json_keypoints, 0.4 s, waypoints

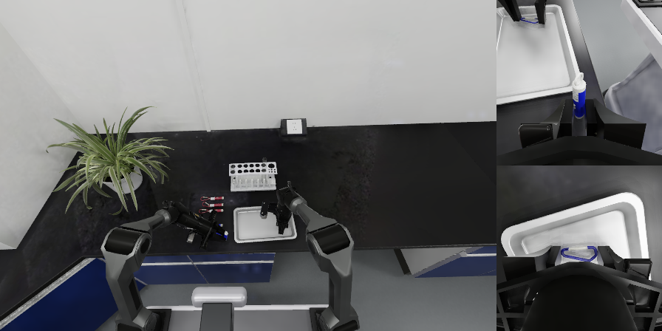R 368 -177 20, 2 0 -100, -97 22 -2, 44. L 294 70 46, -16 -75 -65, -98 17 5, 12. Camera -56 -58 921, 63 2 -77, 0 -100 -3
{"right": {"points": [364.8, -177.0, 139.7, 399.1, -184.0, 20.5, 336.3, -169.6, 18.9]}, "left": {"points": [313.9, 159.3, 123.4, 278.5, 72.4, 46.9, 310.2, 67.0, 45.1]}}

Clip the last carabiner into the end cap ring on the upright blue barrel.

{"right": {"points": [365.3, -165.0, 131.1, 394.9, -172.2, 11.2, 336.3, -159.1, 11.0]}, "left": {"points": [313.8, 159.3, 123.4, 284.4, 71.4, 46.5, 304.1, 68.1, 45.4]}}
